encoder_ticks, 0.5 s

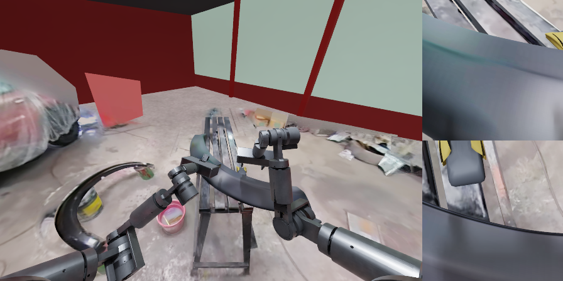R joints 149 -101 -92 -87 -34 121 13, 624 -214 1076, 49 -11 -86, -22 -98 0, 96. L joints 44 101 -45 -81 10 76 -33, 660 1 1067, 75 -43 -50, -50 -87 0, 96. Torso joints 68. Base. Camera 53 -2 1592, 85 0 -53, 0 -100 -1
3749,896,1001,1053,1662,3420,2198,96,2554,3198,1535,1130,2167,2912,1670,96,68,0,0,2048

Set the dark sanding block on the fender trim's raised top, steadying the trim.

3749,896,1001,1053,1662,3420,2198,96,2554,3198,1535,1129,2167,2912,1670,96,68,24,7,2048
